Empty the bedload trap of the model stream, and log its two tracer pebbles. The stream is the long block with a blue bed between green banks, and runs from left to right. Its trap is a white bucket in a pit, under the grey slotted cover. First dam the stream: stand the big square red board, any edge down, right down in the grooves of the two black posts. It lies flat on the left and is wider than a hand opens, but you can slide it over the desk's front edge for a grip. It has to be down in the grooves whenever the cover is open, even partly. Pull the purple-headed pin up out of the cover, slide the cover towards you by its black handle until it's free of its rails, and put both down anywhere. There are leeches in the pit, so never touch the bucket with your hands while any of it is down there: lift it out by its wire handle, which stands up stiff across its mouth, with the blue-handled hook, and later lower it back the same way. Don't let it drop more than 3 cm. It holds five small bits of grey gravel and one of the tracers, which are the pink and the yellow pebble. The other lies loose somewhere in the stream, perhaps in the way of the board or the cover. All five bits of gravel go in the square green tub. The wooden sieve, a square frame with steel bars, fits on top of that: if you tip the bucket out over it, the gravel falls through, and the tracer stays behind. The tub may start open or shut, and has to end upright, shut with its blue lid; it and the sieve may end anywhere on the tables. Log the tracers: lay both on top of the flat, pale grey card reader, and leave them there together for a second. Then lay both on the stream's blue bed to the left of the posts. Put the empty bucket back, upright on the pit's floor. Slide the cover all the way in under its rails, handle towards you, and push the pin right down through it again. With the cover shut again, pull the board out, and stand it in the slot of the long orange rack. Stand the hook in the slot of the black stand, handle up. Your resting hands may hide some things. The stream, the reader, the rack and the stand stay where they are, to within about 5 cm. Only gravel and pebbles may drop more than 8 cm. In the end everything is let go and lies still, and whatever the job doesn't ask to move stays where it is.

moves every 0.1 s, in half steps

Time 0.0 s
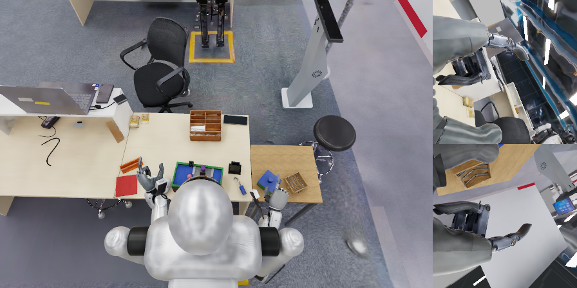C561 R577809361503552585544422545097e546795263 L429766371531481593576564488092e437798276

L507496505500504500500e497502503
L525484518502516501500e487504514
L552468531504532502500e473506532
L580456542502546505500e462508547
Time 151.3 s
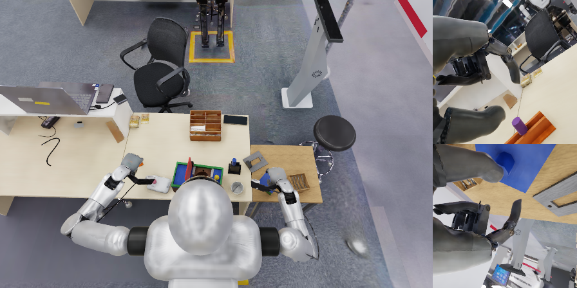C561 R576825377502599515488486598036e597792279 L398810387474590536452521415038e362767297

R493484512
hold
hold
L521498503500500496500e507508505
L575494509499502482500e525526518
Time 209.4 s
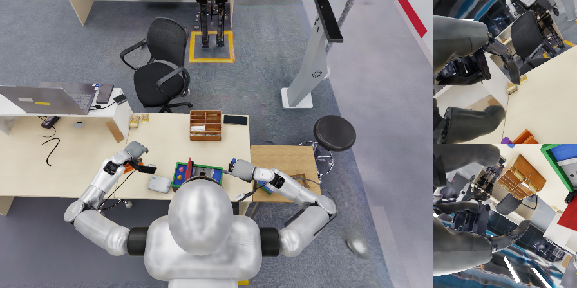C561 R525787365486588544406474523084e614766315 L404800398485595526452515414036e365764310

L401572572511464520500e541546516
L400584550506464522500e544546515
L408594525498468519500e544544510
L421598505495474517500e542540508
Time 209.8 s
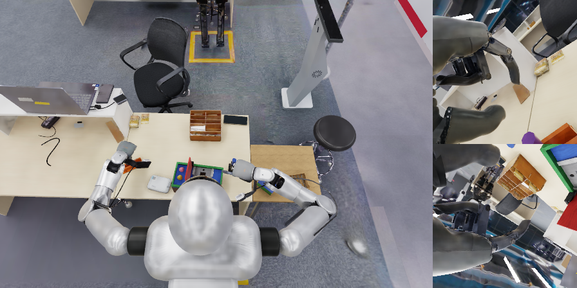C561 R525787365486588544406474523084e614766315 L385814407466591524470514406036e373771313

L441590490491480516500e537534505
L461574485491486511500e529524504
L479546489493492506500e519514502
L492520492e507506499
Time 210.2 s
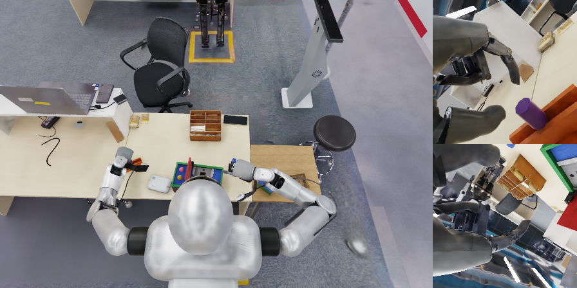C561 R525787365486588544406474523084e614766315 L375829406455588515479506402036e379776314

L499504497
hold
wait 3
L499510497498498505500
L502518496495498511500
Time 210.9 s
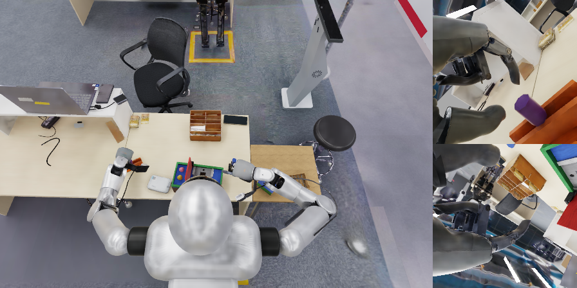C561 R525787365486588544406474523084e614766315 L375831405453587513480504402036e380777314

L505524498497500507500
L503524503
L499528502e504492515
L501526503e504490517
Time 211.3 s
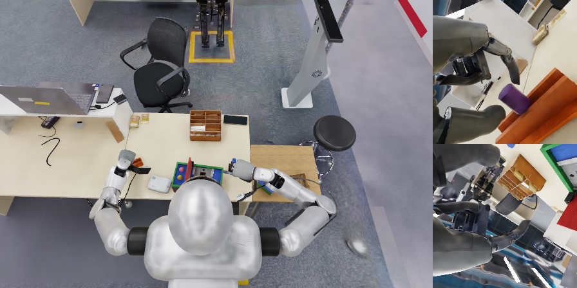C561 R525787365486588544406474523084e614766315 L376837404451587512480503402036e381777316

L497512503499500502461
L500500504500500500461
L503498503500500500481
L502498501500500500481
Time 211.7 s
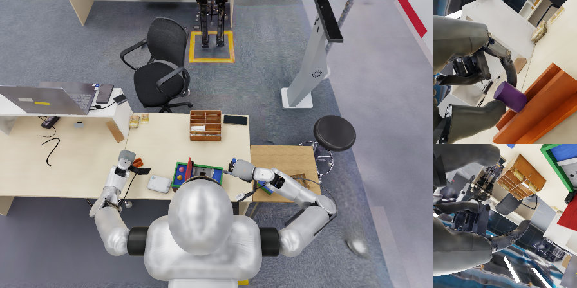C561 R525787365486588544406474523084e614766315 L375838405451586512480502402023e381776317

L501498503502500501481
L499480502
L500462500
L503454499
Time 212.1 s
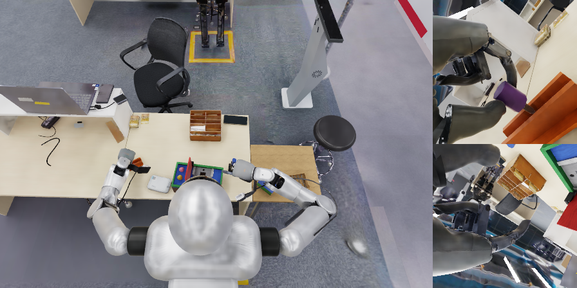C561 R525787365486588544406474523084e614766315 L376834405451586512480502402023e380776316

L508454497503502499490
L543448492509506495490
L572442486513510495490
L589442482514514493490
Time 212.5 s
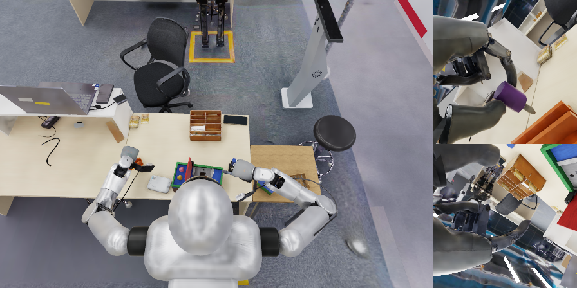C561 R525787365486588544406474523084e614766315 L385822404454587519476509403023e376775311

L587444481514514493490
L587442481514514493490
L587442481514514493490
L586442483514514493490
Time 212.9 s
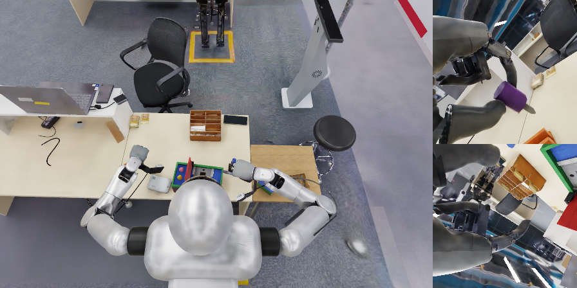C561 R525787365486588544406474523084e614766315 L403810401461586532467520408023e375777307

L588442484515514491490
L590442485515512491490
L590442485514512493490
L592440486514514493490
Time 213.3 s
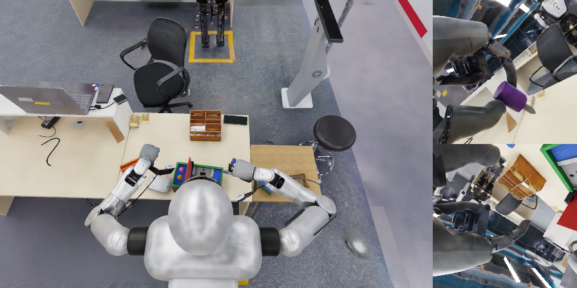C561 R525787365486588544406474523085e614766315 L424796397470584546459532414023e378779308

L591436487517514492490
L592436486517514492490
L592438486516514494490
L591436487516514494490
